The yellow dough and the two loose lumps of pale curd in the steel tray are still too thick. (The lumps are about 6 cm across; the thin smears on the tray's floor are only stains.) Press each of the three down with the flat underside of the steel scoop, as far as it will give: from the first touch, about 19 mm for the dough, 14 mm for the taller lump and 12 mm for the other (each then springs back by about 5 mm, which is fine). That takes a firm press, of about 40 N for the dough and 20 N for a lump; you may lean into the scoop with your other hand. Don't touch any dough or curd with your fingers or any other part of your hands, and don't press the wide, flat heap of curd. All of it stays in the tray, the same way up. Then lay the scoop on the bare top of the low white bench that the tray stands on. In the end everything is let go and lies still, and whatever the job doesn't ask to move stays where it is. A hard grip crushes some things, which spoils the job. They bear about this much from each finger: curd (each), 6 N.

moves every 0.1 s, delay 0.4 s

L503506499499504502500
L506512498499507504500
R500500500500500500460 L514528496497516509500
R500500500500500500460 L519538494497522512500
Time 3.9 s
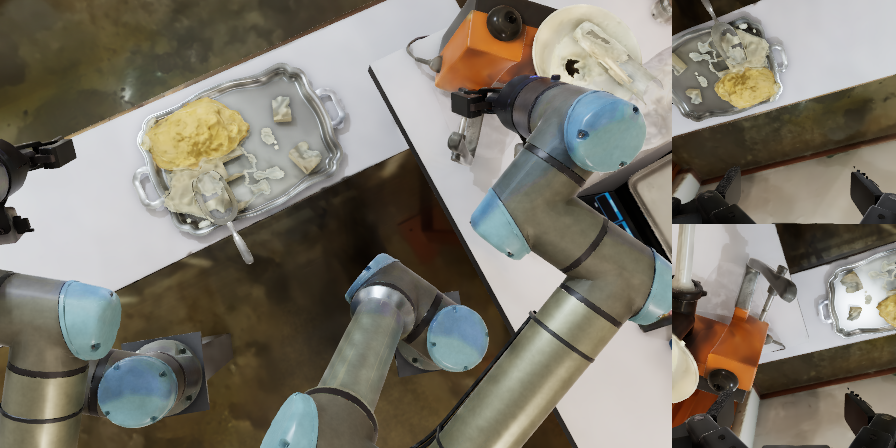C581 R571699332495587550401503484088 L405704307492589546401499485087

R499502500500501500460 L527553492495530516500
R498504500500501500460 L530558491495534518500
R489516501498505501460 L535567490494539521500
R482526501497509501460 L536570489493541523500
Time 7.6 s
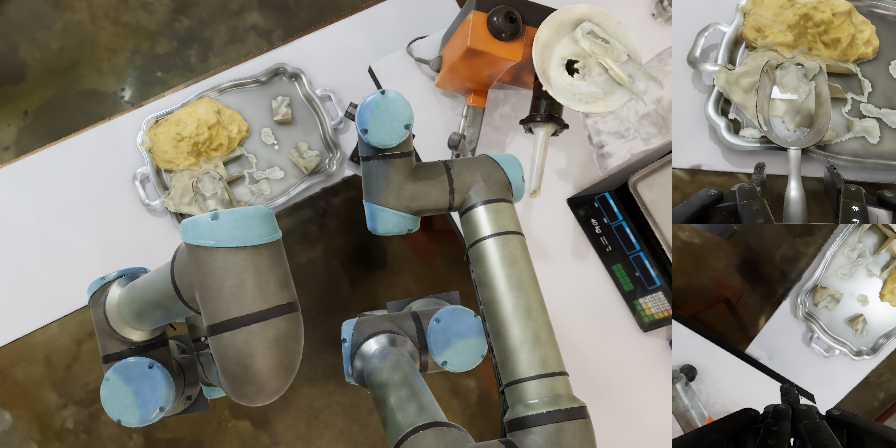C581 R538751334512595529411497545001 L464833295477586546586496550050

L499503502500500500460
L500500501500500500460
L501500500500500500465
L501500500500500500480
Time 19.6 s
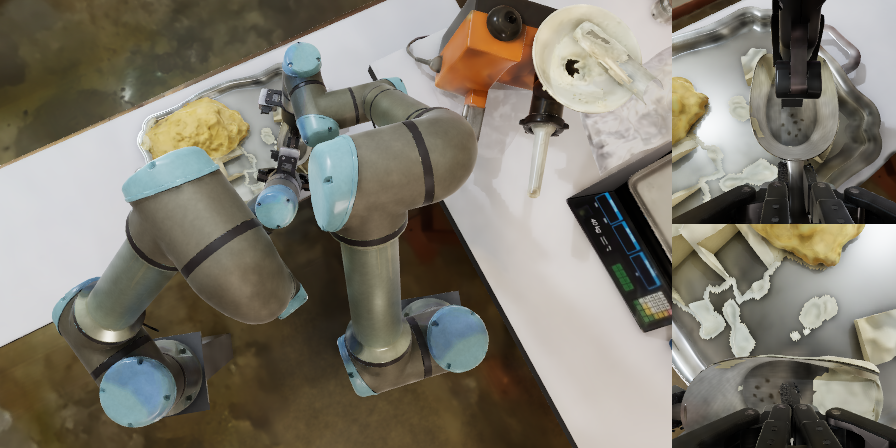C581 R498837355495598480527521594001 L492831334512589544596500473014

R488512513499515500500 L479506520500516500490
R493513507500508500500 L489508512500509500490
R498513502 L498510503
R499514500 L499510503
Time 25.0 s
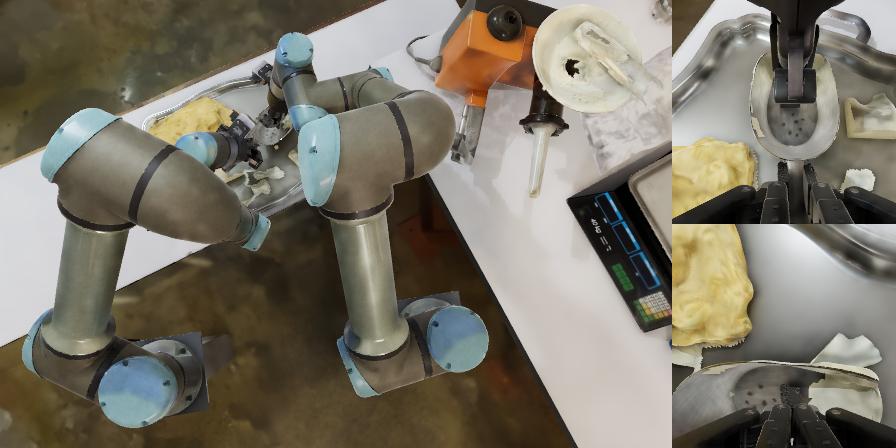C581 R488849366486598485565521573001 L474840349530590532574500433014

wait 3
R500494500 L500495500
R500488500 L500490500
R500476500 L500479500
R501468500 L500473500
R494462497 L493469498
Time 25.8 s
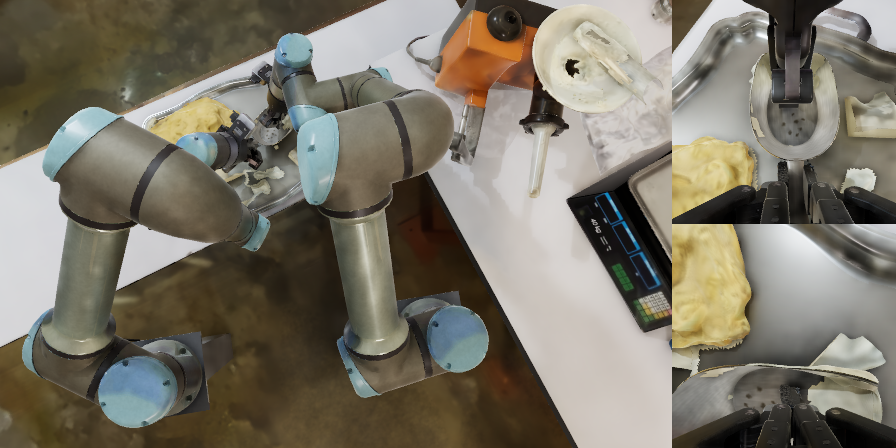C581 R488849366486598484565521573001 L474839349530590532574500433014

R487462495 L486470496
R469471490 L469476491
R458478488 L458483488
R443489484 L443493483
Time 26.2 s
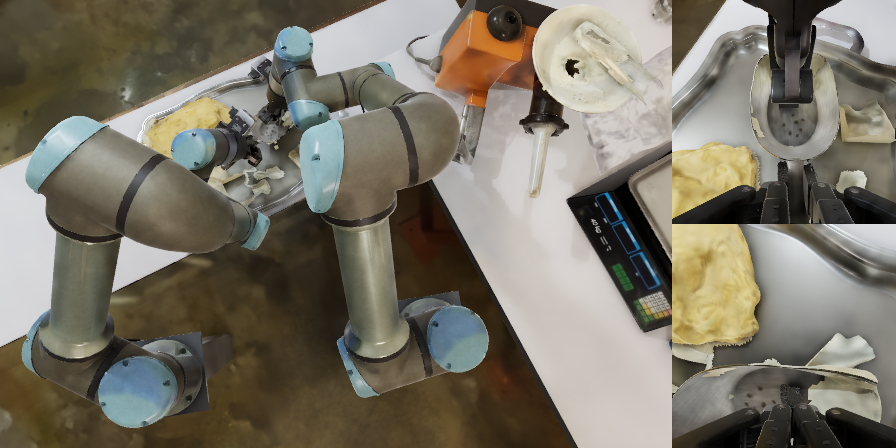C581 R488841366486598484565521573001 L473832349530590532574500433014

R438494482 L437497481499500501490
R431498479 L431499479
R430500477 L429499479
R431500478 L431500479
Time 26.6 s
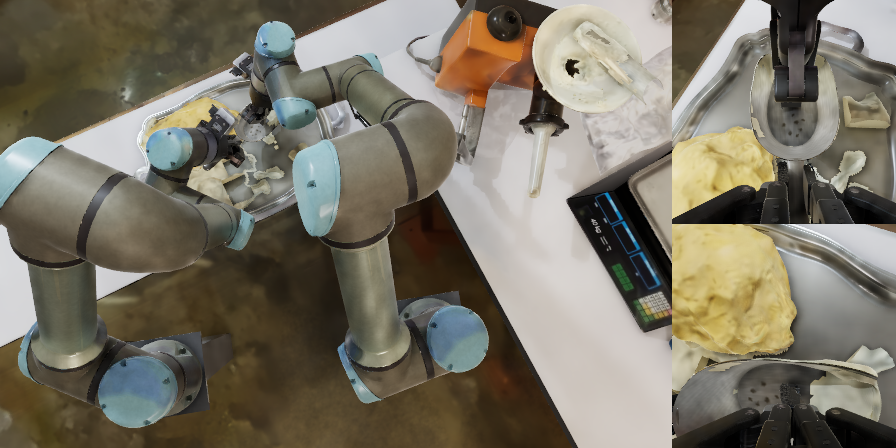C581 R475831361487598484565521573001 L460823345530590532574500433014

R434500479 L434500480
R444500482 L444500483
R452500484 L452500485
R470501490 L469500490
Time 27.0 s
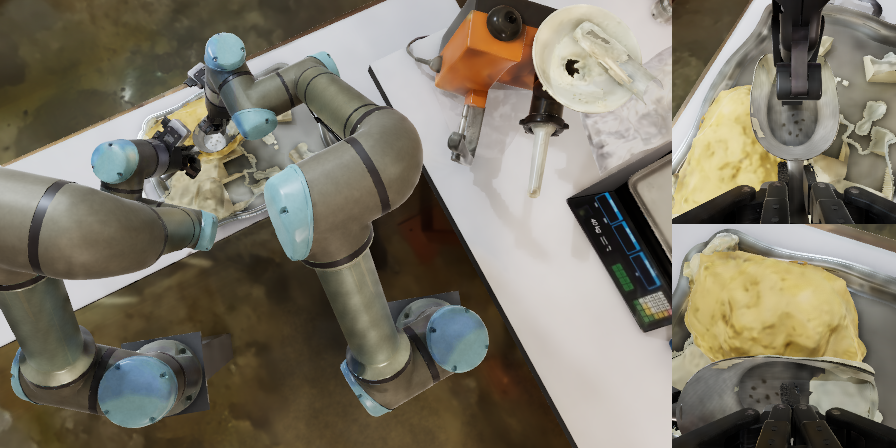C581 R453830354486598485565520573001 L438823338529590532574500433014

R481500494 L481500494499500500490
R494500498 L493500498
R497500499 L497500500
hold
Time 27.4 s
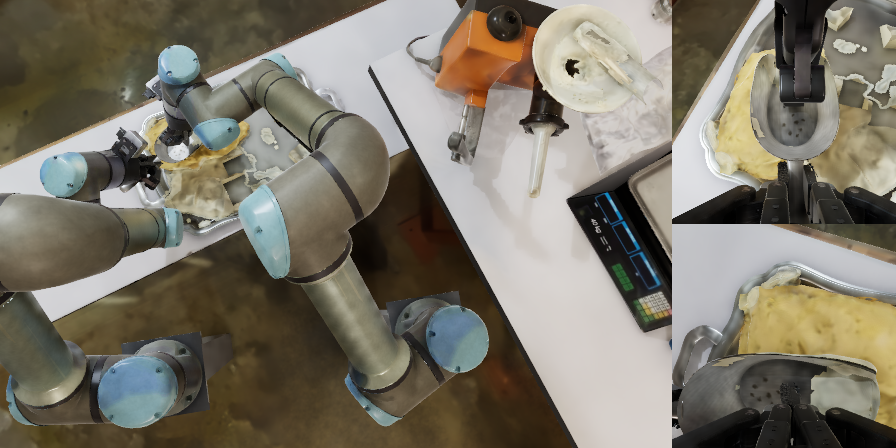C581 R432830347486598485565520573001 L417823331529590532574500433014

hold
hold
R500500500
L500501500
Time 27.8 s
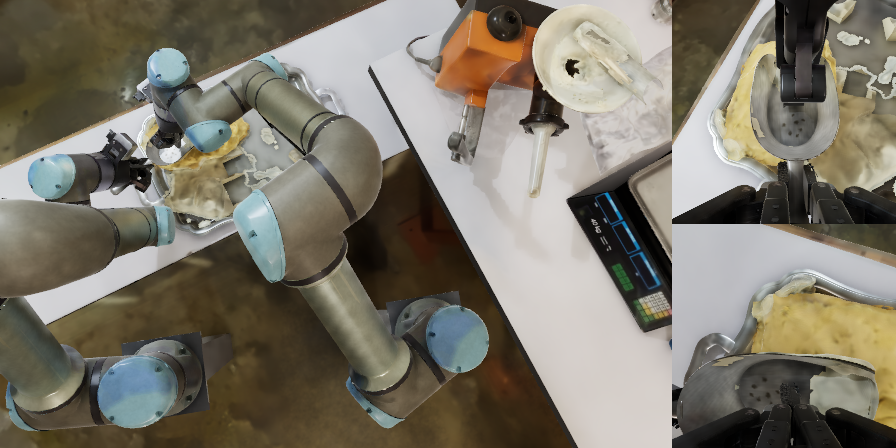C581 R430830347486598485565521573001 L415823331529591531574499433014

R499502500 L500502499501499499490
R499503501 L499503499502499499490
R499506501 L499504498
R498507501 L499505498501500499490
R499509501 L500505499
R499508501 L500506499
R499507501 L500506500
R499506501 L500507500
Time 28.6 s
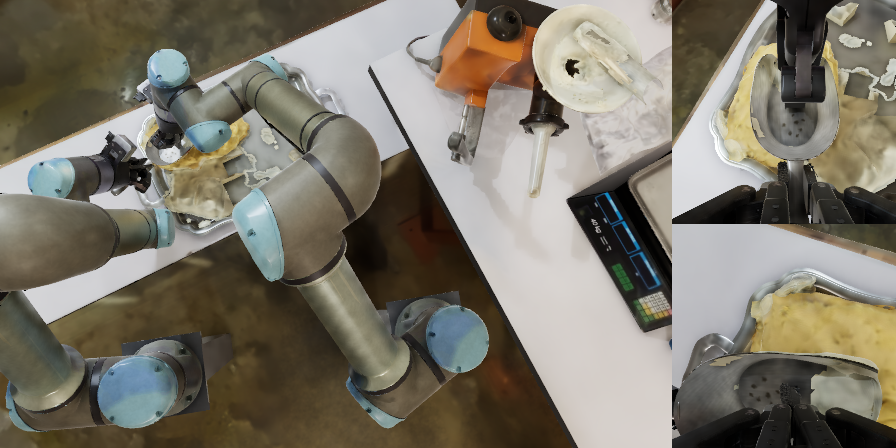C581 R430832347486598484565521573001 L415824331530590533574500433014

R499506501 L500507500
R499506501 L500508499
R499507501 L500508500
R499507501 L500508500
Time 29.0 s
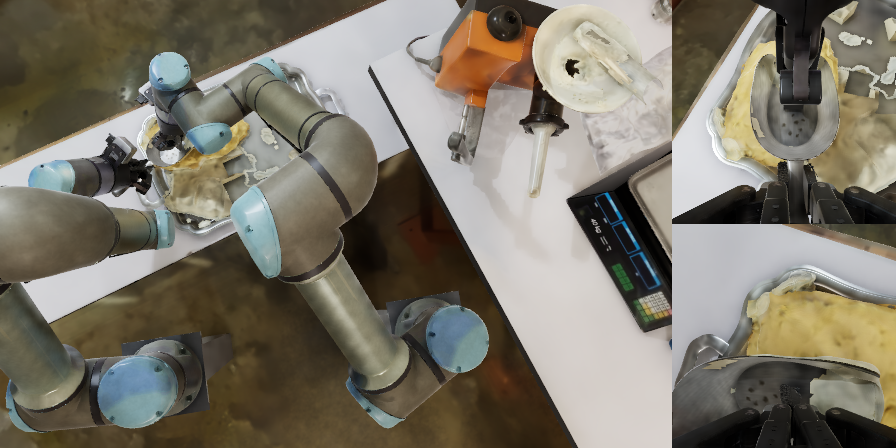C581 R430835347487598484565521573001 L415826331530589533574500433014

R499506501 L500508500
R499506500 L500507499
R499508500 L500507500
R500509499 L500506500
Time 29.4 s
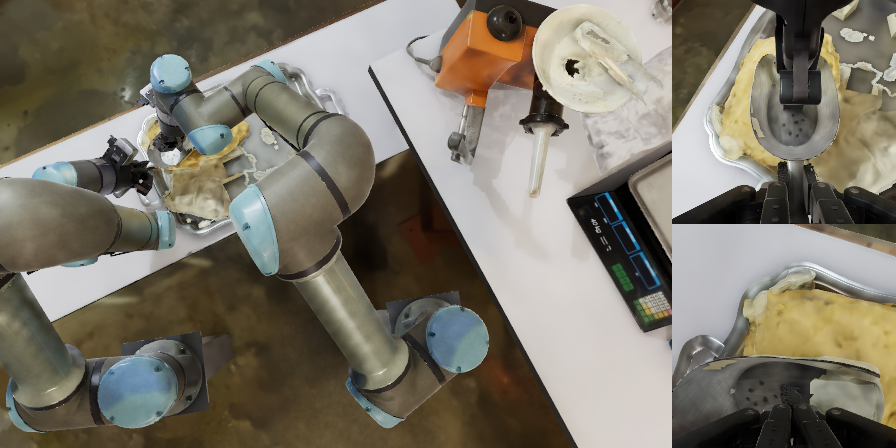C581 R430838347487598484565521573001 L415828331530589533574500433014

R500509499 L500505500
R500508499 L500504500
R501507499 L500503500
R501507499
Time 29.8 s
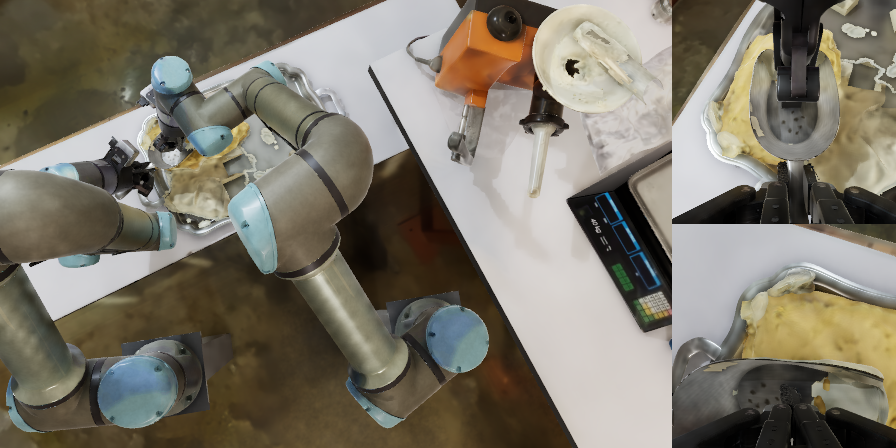C581 R430840347486598485565521573000 L415831330530589533574499433014

R501505499
R501505499
R501504499
R501504499
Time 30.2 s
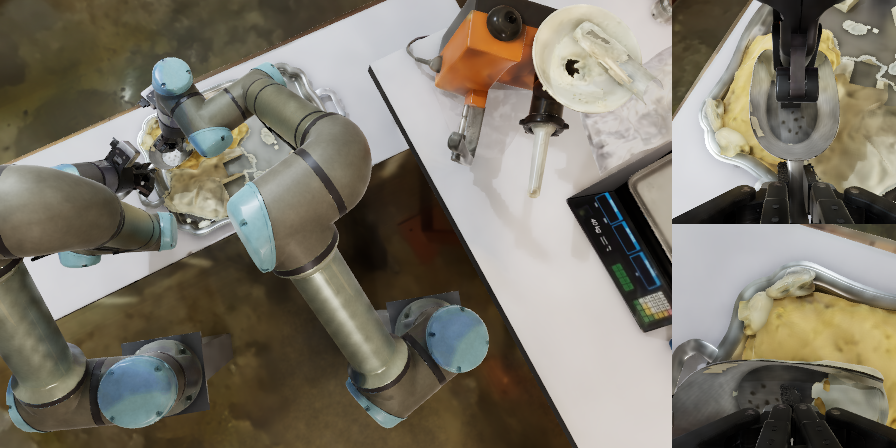C581 R429841347486598485565521573000 L415832330530589533574499433014

R501504499
R501504499
R501504499
R501504499
R501504499
R501504499
R501504499
R501504499
R501504499
R501505499
R502506499
R502506499
R502506499
R502498499
R502490499
R502474498 L500497500
R500459501 L500494500
R501449501 L500490500
R502446502 L499489500
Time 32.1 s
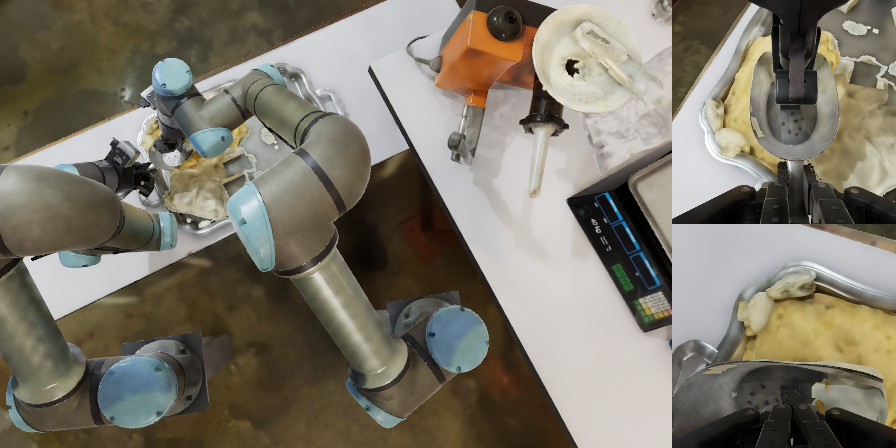C581 R430841347486598485565521573000 L415832330530589533574500433014

R508444505 L488488498
R514444509 L476488496
R522451514 L458491493
R526460514 L448494491
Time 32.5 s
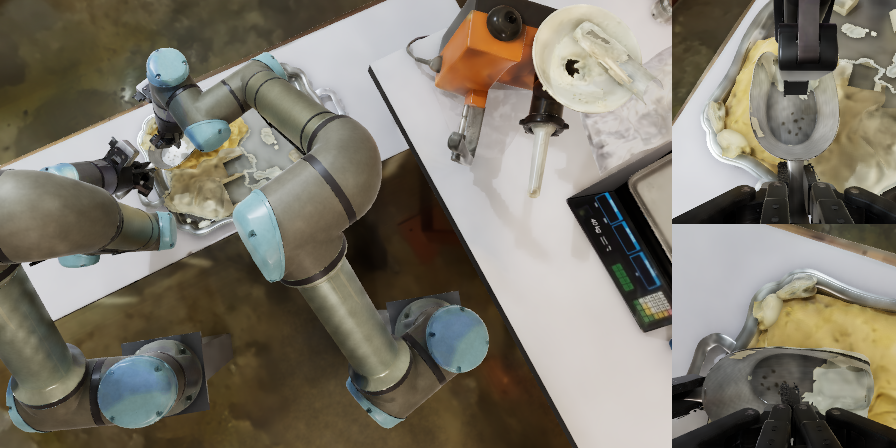C581 R430825347487598484565521573001 L415829330530589533574500433014

R529471515 L435497489
R528475515 L430498488
R525481514 L428501488
R521483512 L430504488
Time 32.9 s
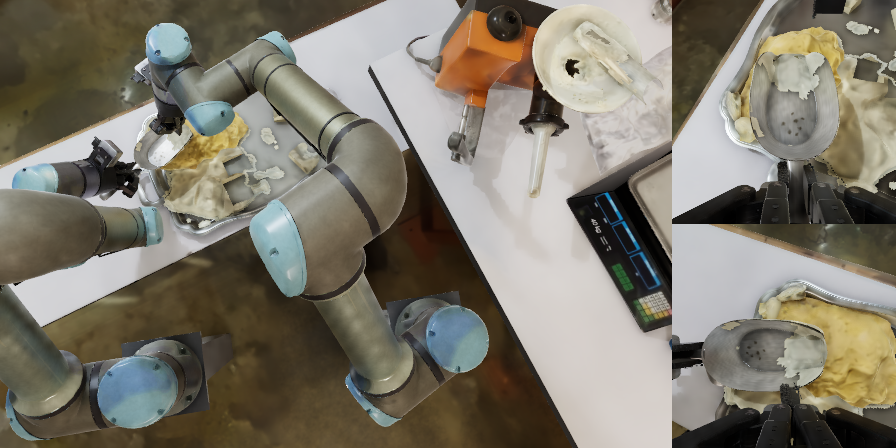C581 R437809350486598484565521573001 L402826328530589533574499433014

R514489507 L439511489
R508492504 L446516490
R503496501 L465522493
R501497501 L477524496
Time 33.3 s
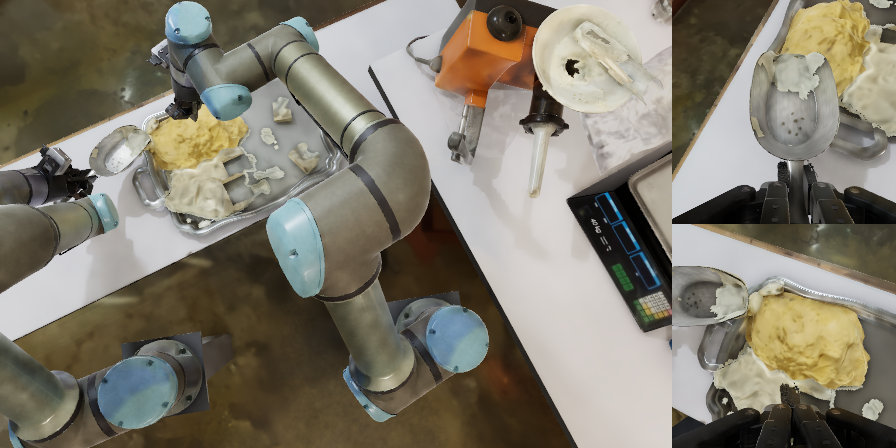C581 R445802355486598484565521573001 L380826324530589533574500433014

R501498501 L492525498
R500498501 L496524500
R500498501 L500522500
R500498501 L500520500
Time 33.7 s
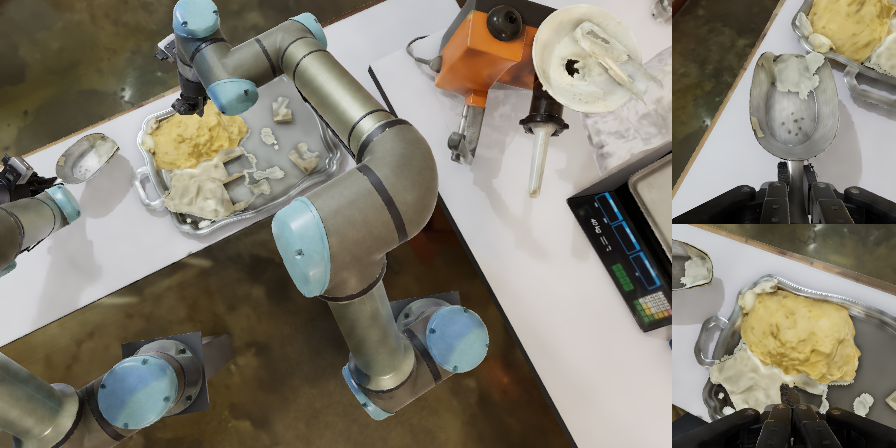C581 R447800356486598484565521573001 L363832320530589533574500433014

L500515500
L500511500
L500505501
hold
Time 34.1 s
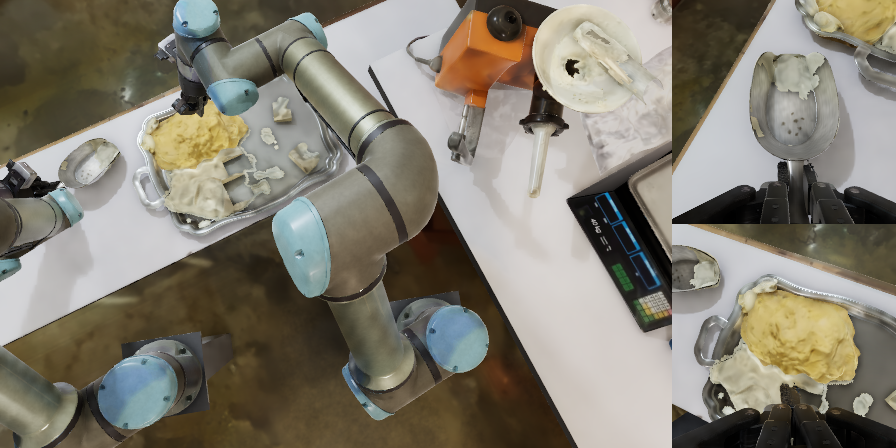C581 R448800356486598484565521573001 L362841320530589533574500433014

hold
hold
hold
hold
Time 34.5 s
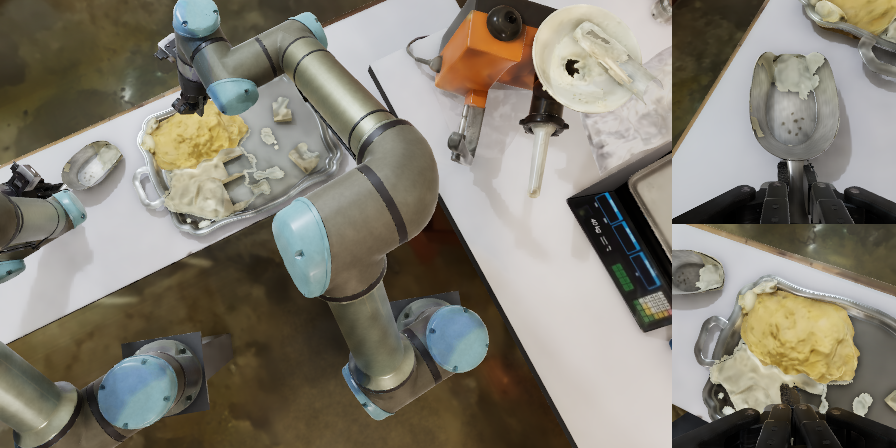C581 R448800356486598485565521573001 L362844320530589533574500433014

L500495500
L500490500
R499501500 L500479500
R499502499 L500473500
R494508496 L506467501
R489515493 L512467502
R482524489 L528471505
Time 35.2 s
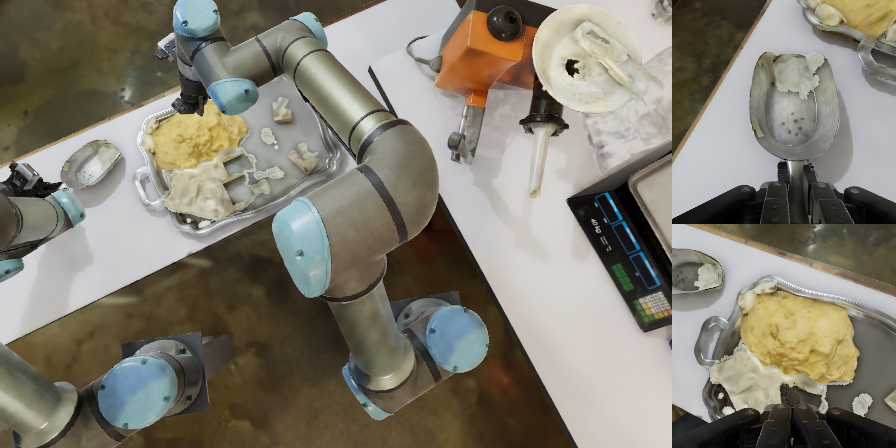C581 R448800356486598485565521573001 L362841320530589533574499433014

R479529488 L539476507
R476532486 L555487510
R474532486 L561493512
R475531486 L567499513
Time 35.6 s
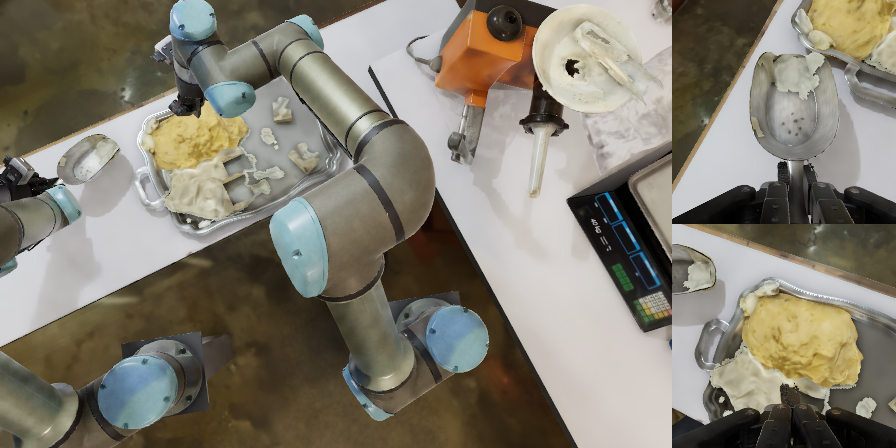C581 R445802355486598485565520573001 L365831320530589533574499433014

R476529488 L568498513
R482525490 L565499512
R485522491 L561499511
R492523494 L549499509
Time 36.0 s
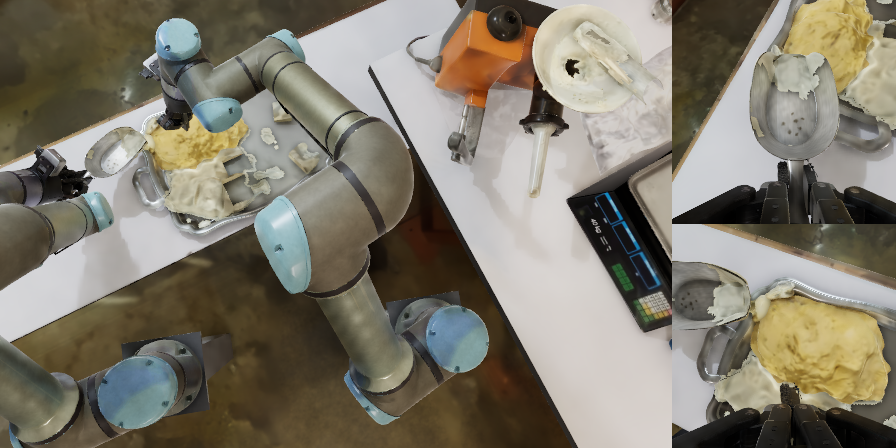C581 R436814350486598485565520573001 L387826325530589533574499433014

R496526497 L541500507
R499531499 L522501504
R500535498 L511502502
R500533497 L501503500
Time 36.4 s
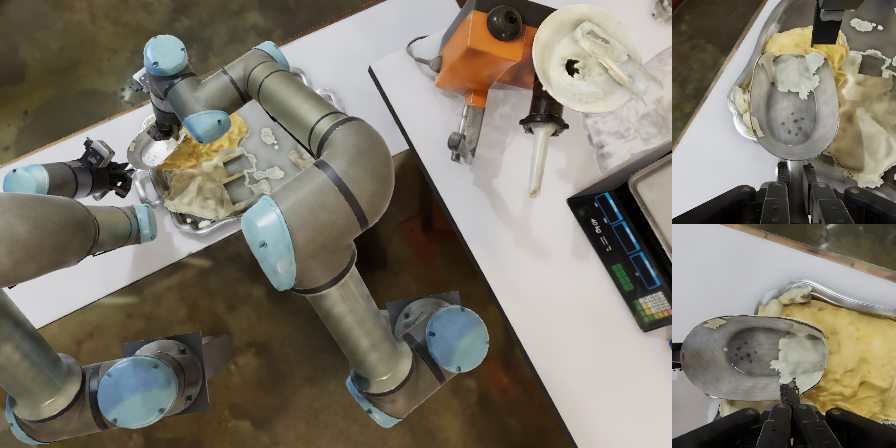C581 R430821348486598485565520573001 L409826329530589533574500433014

R501528497 L501504500
R501520497 L500506499
R501515497 L500506500
R500511498 L500507500
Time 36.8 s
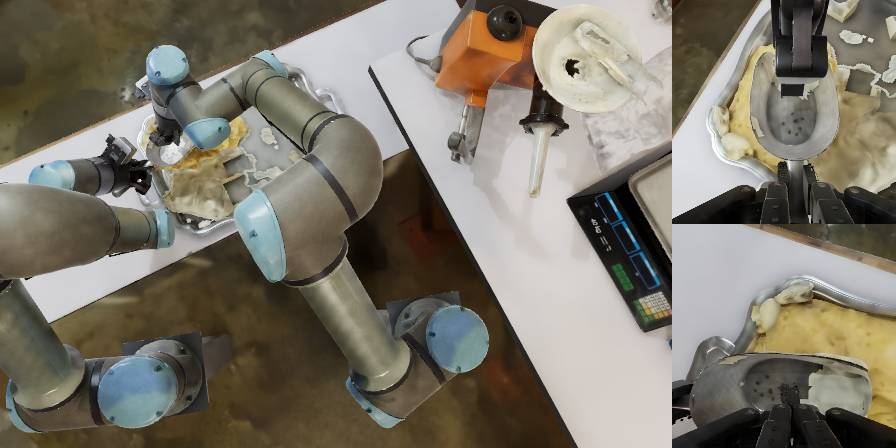C581 R430830348486598485565520573001 L415826331530589533574499433014

R500511498 L500507500
R500512498 L500507500
R500512498 L500506500
R500512498 L499505501
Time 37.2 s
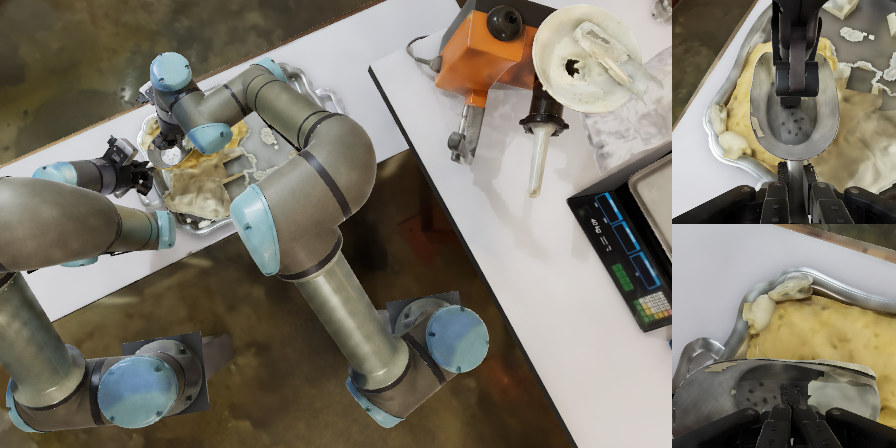C581 R430837348486598485565520573001 L415829330530589533574499433014

R500511498 L499505500
R500509498 L499504500
R500508498 L500503500
R500507498
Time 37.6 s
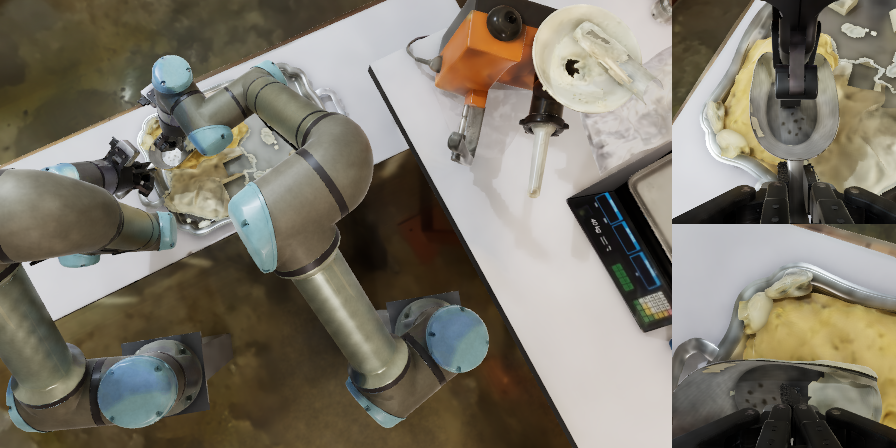C581 R430840348486598485565520573001 L415831330530589533574499433014

R501507498
R501506497
R501506497
R501506497
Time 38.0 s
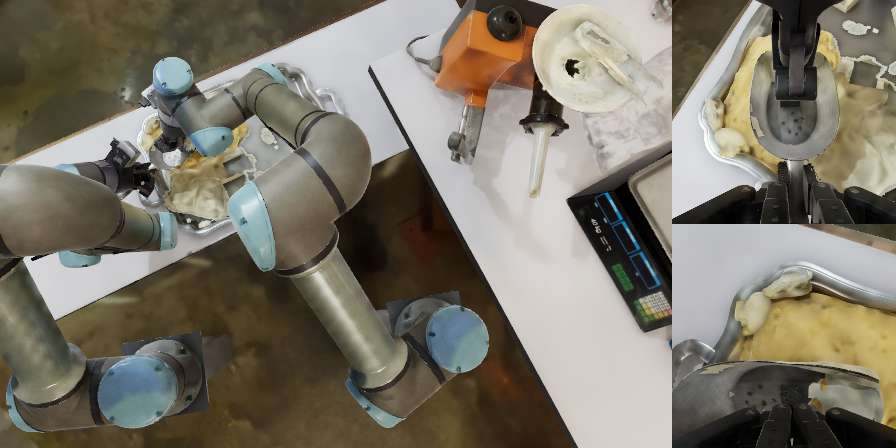C581 R430841348486598485565520573000 L415832330530589533574499433014

R501506497
R502506497
R502506497
R502506497
R501506497
R502506497
R502506497
R502506496
R502506496
R502506496
R502506496
R502507496
R502507496
R502507495
R502508495
R502508495
R502508495
R502508495
R500500500500500500500
R500500500
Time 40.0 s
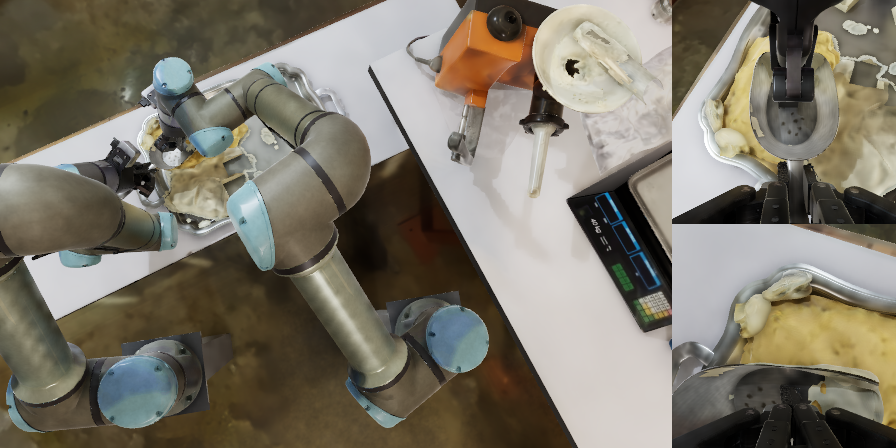C581 R429842348486598486565520573000 L415832330530589533574500433014

R502490501 L499495498
R500493502 L499495498
R501495501 L499496499
L499501500
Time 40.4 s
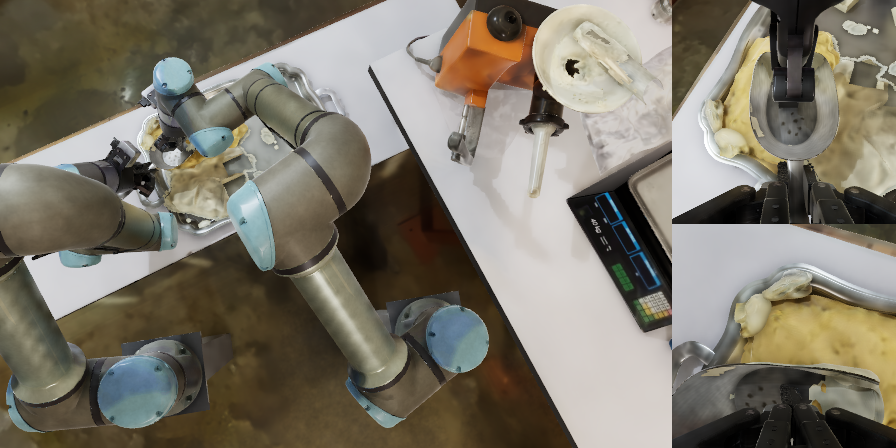C581 R430841348486598485565520573001 L415832331530589533574500433014

hold
hold
hold
hold
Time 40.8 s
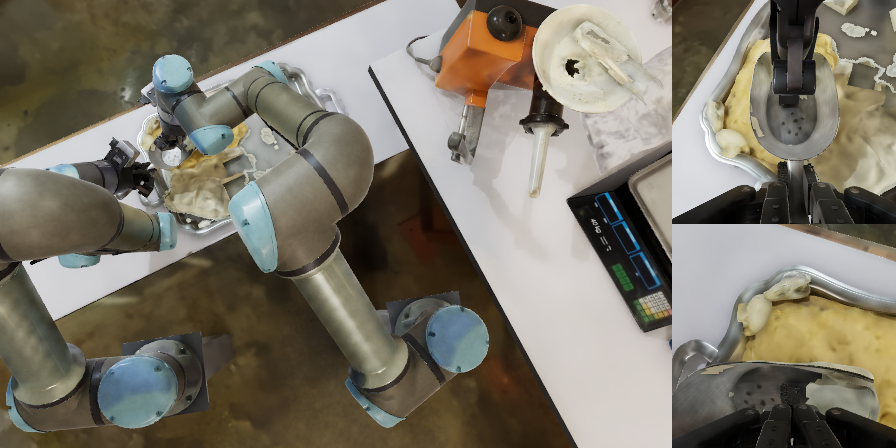C581 R430839348486598485565520573001 L415831330530589533574500433014

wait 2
R500493500
R500486500
R500472500 L500497500
R500463500 L500494500
R501452501 L499490500
R501448501 L499488499
R507445505 L488487497
R513446508 L477487496
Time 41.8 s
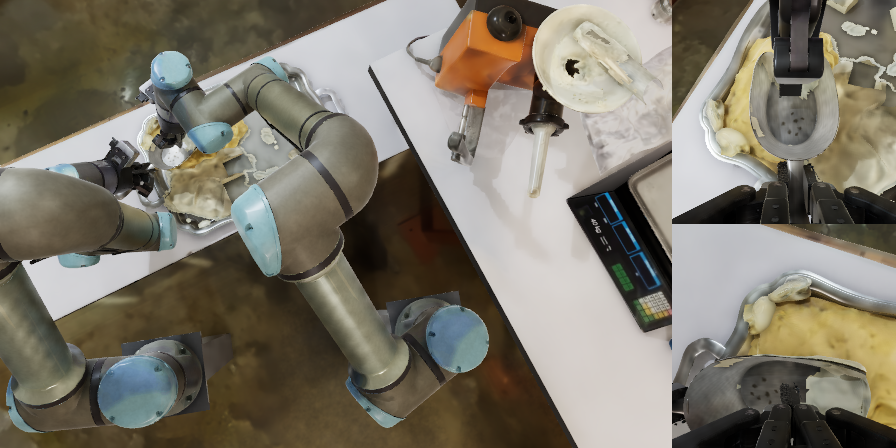C581 R430831348486598485565520573001 L415830330530589533574499433014

R522454513 L458490493
R525463514 L448493492
R527473515 L435496489
R528478514 L431497488500500501490
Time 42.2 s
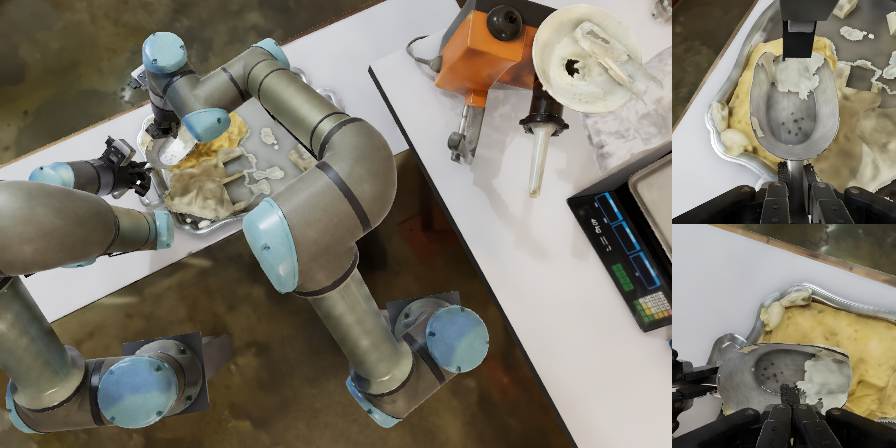C581 R433812350486598485565520573001 L411826329530590533574499433014

R525483512 L429500487
R522485511 L431503487
R513491506 L439510489499500500490
R507495504 L446515490
